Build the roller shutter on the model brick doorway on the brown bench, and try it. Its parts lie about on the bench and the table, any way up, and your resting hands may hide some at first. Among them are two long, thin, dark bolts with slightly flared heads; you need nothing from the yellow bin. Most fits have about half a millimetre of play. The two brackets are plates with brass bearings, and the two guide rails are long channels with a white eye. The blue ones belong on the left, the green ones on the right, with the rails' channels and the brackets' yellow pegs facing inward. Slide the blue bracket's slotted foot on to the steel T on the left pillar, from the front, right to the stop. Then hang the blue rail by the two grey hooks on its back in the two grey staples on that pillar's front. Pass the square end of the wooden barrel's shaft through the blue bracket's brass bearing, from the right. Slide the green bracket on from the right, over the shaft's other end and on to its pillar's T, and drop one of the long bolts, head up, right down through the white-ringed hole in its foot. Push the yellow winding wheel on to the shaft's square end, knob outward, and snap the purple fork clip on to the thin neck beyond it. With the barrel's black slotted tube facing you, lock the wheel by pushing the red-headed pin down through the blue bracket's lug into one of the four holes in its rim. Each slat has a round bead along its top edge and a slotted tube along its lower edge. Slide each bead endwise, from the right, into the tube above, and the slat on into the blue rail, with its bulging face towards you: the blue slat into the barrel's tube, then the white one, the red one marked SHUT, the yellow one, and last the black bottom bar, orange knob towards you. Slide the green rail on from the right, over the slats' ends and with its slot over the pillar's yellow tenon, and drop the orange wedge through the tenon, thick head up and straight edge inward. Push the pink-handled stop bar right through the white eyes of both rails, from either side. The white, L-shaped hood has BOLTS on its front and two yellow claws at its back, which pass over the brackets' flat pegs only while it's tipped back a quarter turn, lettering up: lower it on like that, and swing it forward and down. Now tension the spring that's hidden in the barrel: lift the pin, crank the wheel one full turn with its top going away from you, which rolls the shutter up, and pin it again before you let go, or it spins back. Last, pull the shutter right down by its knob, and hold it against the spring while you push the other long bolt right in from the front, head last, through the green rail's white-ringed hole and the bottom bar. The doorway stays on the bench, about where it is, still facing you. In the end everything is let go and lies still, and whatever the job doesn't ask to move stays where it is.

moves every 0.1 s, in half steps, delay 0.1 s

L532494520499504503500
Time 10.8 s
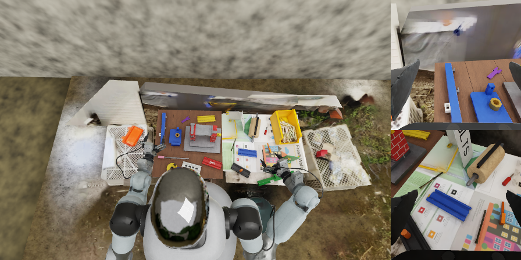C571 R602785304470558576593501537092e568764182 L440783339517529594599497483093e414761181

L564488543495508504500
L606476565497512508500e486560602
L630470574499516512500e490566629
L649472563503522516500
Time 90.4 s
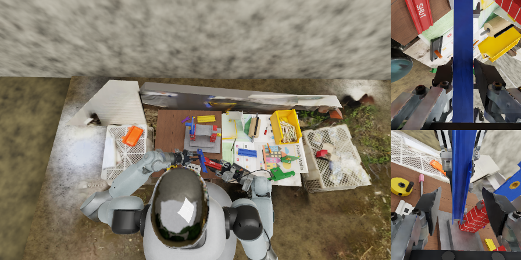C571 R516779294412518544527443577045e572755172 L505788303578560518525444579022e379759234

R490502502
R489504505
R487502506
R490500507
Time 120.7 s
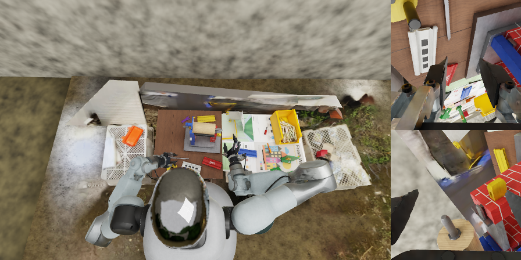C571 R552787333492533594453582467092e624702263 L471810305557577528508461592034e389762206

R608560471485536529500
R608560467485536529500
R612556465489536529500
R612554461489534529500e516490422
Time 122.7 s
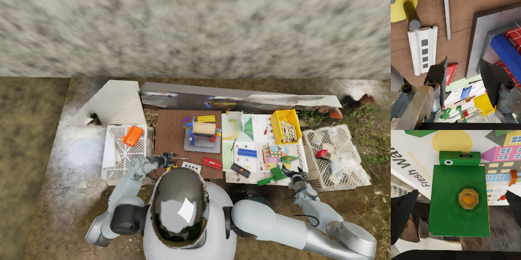C571 R651818296513570570402500518092e628684206 L471810305557577528508461592034e389762206

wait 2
R505516520
R508530536
R505532540
R508528527
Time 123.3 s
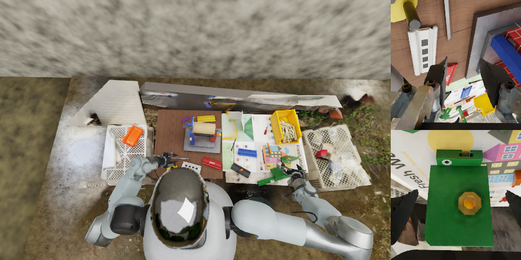C571 R651821301512570570402500518092e629686211 L471810305557577528508461592034e389762206

R508524521
R505514511
R504510509
R506512508
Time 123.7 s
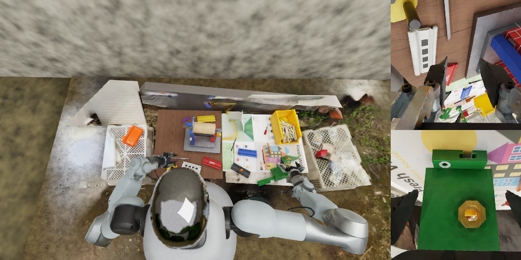C571 R652824305512570570402500517092e630689216 L471810305557577528508461592034e389762206

R502512510
R502510508
R503510505
R503510505
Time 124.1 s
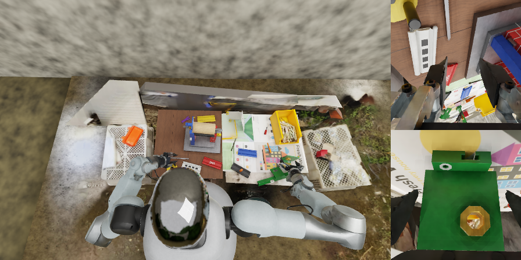C571 R653827307513570570402500518092e631691220 L471810305557577528508461592034e389762206

R502510504
R500510504
R500508500
R499504498500500500477
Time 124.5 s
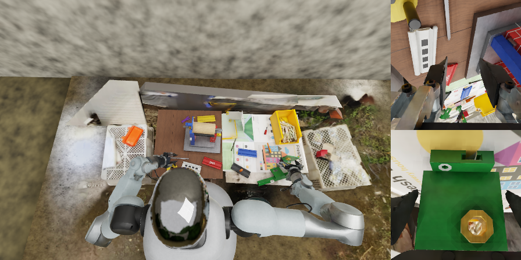C571 R653828309513570571402500518092e631692222 L471810305557577528508461592034e389762206

R500504496500500500477
R500504496498500501482
R500504496498498501487
R500504496497498499487
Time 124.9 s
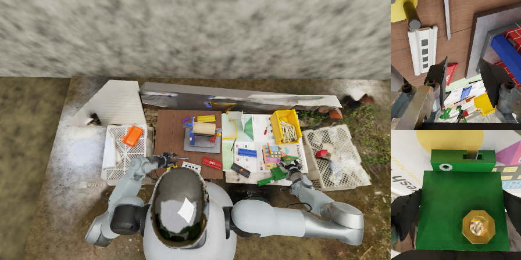C571 R653828309513570571402500518082e631692222 L471810305557577528508461592034e389762206

R500504496499500498487
R500504496
R499504494
R497504495
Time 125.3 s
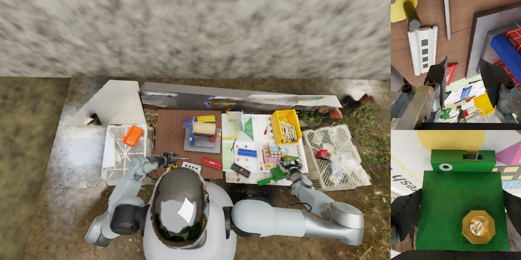C571 R653828309513569571402500517082e631692222 L471810305557577528508461592034e389762206

R497504495
R497504495
R497504495
R497504495
R497504495
R498504496
R498504496
R498504496
R498504496
R498504496
R498504496
R498502496
R498502496
R498502496
R498502496
R496478497
R493454499498498501490
R475428518503488501490
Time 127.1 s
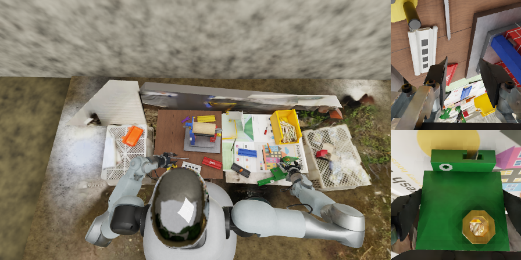C571 R652828308512571570401501517082e631691220 L471810305557577528508461592034e389762206

R457412540507478501490
R427426547507468501490
R411440551504460500490
R398450552504454500490
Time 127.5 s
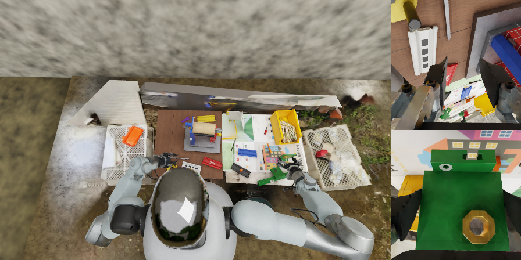C571 R640815311498572570400500497082e629686209 L471810305557577528508461592034e389762206

R402452555506454499490e502490514
R400456551504456500490e504494522
R396460551503454501490
R398460550503454501490
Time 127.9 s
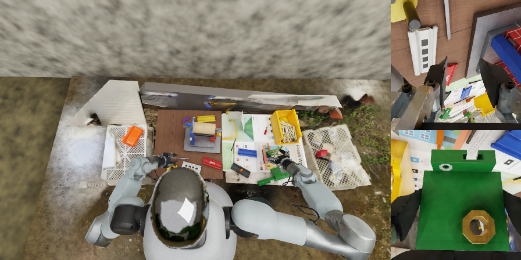C571 R618809319475572565407500464082e629686211 L471810305557577528508461592034e389762206

R400458551504454500490
R398454555504454500490
R398456555504454500490
R398454556505454502490
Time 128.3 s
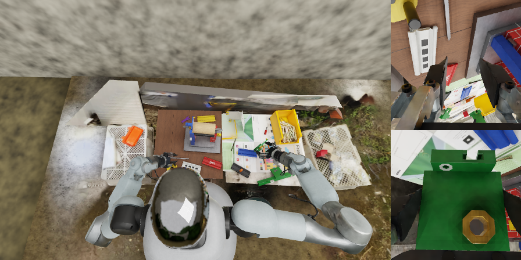C571 R596804325454572552425499434082e630690218 L471810305557577528508461592034e389762206

R399456554504454500490
R404456554504454500490
R399454554505454502490
R402456555504456500490
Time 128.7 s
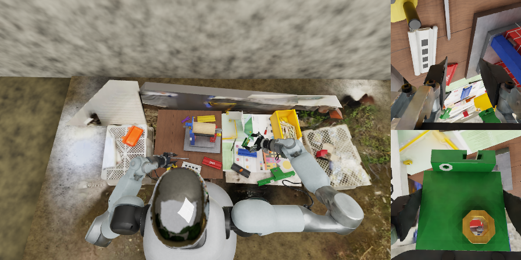C571 R576798332440572535448498415082e631695229 L471810305557577528508461592034e389762206

R402456555504456500490
R400456556505456502490e480556593
R401458553504456500490e470558596
R424468540504476503490
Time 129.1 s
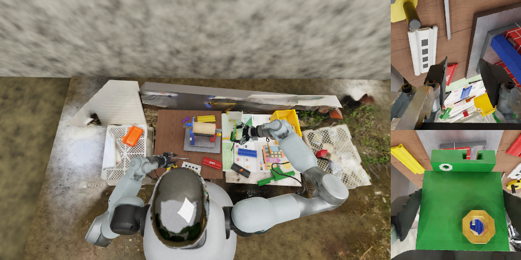C571 R555792339432572512480498402082e629704248 L471810305557577528508461592034e389762206

R449476528505492502490
R477484517
R478484515
R488486512
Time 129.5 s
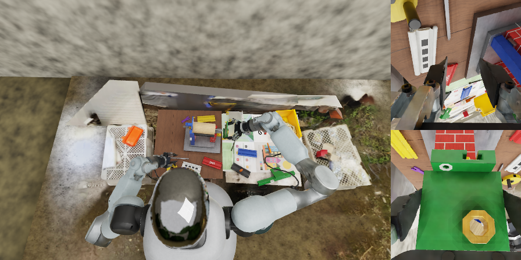C571 R543790343430571505491498400082e625709257 L471810305557577528508461592034e389762206

R496486511
R501486511
R501486513
R501486513
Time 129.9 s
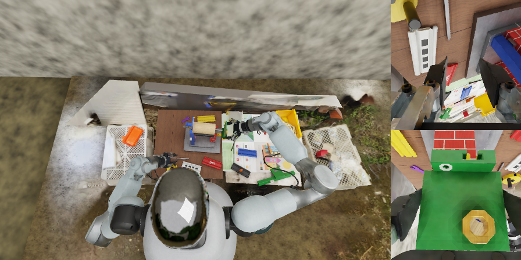C571 R541790343430571504492498400082e625709258 L471810305557577528508461592034e389762206

R502490508
R502492508
R502492508
R502492508
R502492508
R502492508
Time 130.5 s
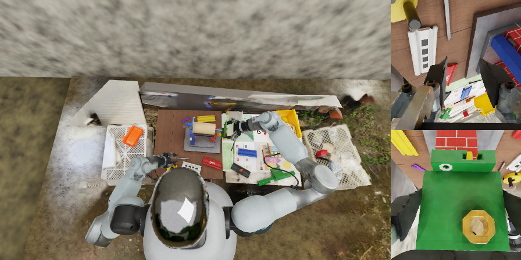C571 R541789344430571505492499400082e625709258 L471810305557577528508461592034e389762206

R502494504
hold
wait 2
R491492500499498503490
R482488500
